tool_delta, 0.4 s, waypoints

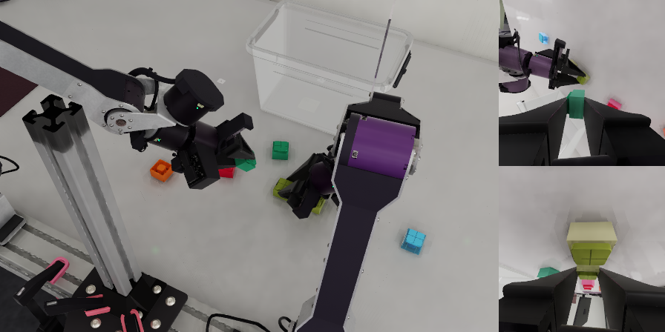R 67 716 549, -63 71 33, -46 0 -89, 31. L -10 609 530, 67 70 26, -73 69 3, 20. Camera 735, 0 76 64, 100 0 0

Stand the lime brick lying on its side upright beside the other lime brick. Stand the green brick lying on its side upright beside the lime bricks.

R499500501500500500516 L500500500500500500480
